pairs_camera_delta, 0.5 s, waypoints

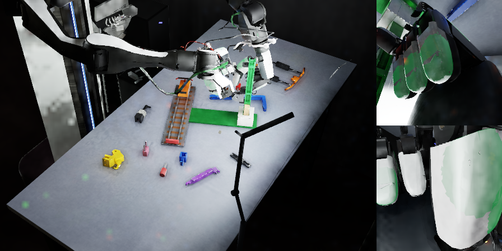R 98 -120 1426, -12 70 70, -16 68 -71, 20, tips 34 94 72, 35 49 76, 22 75 8, 38 73 -4, 53 71 -16. L 169 -130 1462, -61 79 -10, 70 59 41, 14, tips 28 -92 77, 26 -52 79, 19 -74 16, 36 -73 4, 52 -73 -7. Camera 1044, 0 -71 -70

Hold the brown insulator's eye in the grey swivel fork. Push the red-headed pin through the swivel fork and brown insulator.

R: grip=-11 thumb thumb_x=+0 thumb_y=+0 thumb_z=+0 index index_x=+0 index_y=+0 index_z=+0 | L: position x=+0 y=+3 z=-1 rotation rx=-0.6 ry=+0.7 rz=+0.5 grip=-14 thumb thumb_x=+0 thumb_y=+0 thumb_z=+0 index index_x=+0 index_y=+0 index_z=+0
